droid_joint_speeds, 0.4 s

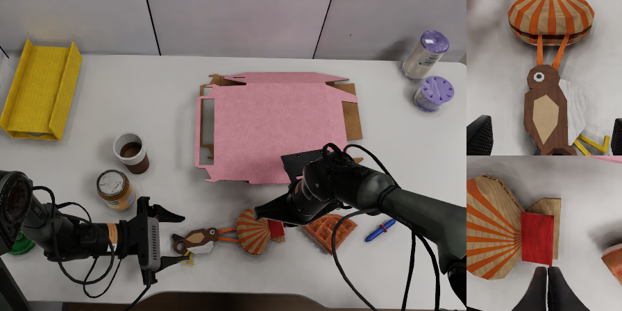R joints 35 99 -51 10 44 20, 219 -108 82, -5 16 -99, 19 -97 -16, 0. L joints -9 114 -16 71 -58 3, 187 103 53, 14 -82 -56, -99 -17 0, 73. Camera 10 5 863, 40 -1 -91, 0 -100 1

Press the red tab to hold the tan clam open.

[0.00, 0.06, 0.04, 0.02, -0.10, -0.03, 1.00, -0.32, 0.24, -0.07, -0.39, -0.10, 0.15, 0.28]
